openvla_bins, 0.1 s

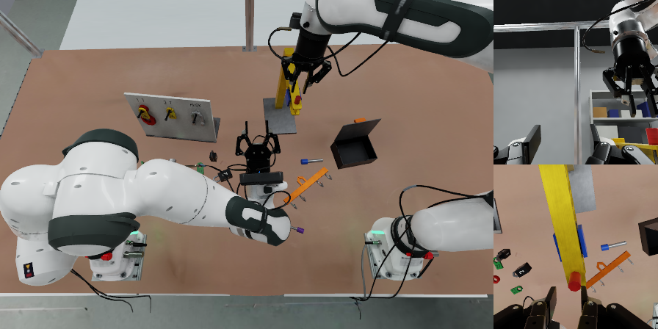R 157 -228 678, -6 56 83, 99 12 -1, 32. L 30 -126 690, -5 -98 -18, 100 -5 1, 59. Camera 935, -1 -36 -93

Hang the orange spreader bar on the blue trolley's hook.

128 128 129 127 127 128 93 128 128 128 128 128 128 170
